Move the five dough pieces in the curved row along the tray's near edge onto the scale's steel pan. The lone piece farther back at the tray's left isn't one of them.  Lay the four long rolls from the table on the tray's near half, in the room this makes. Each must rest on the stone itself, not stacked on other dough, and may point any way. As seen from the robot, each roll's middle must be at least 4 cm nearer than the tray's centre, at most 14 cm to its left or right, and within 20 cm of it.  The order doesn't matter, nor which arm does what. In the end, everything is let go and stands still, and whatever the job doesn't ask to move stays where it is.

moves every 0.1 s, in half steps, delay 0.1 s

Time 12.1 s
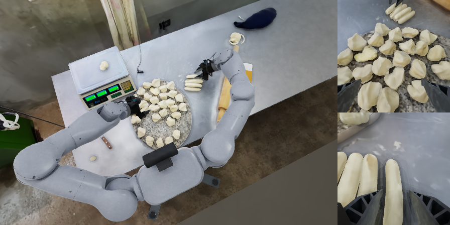C574 R542757390436577503504500600035e581676318 L467728324553574541561501420081e396632247

L597518400498546499500
L598524398497544501500
L598528398500544500500
L590530408500540500500e518526549
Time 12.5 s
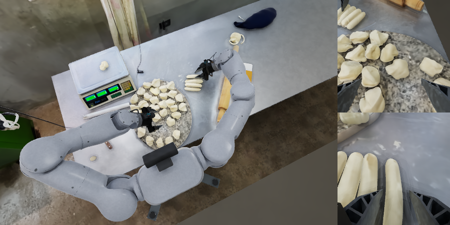C574 R542757390436577503504500600035e581676318 L486732304563574522532500405081e399633253

L579532417498534499500e520532550
L564526436498524499500
L548520449500516500500
L524510473500508500500
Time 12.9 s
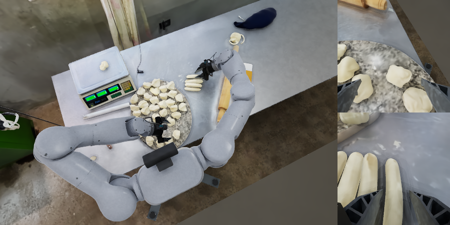C574 R542757390436577503504500600035e581676318 L501737289566574508512500401081e403637262

L507504488
hold
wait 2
R500504500 L519520502500492500500
R499508502 L538540503500482500500
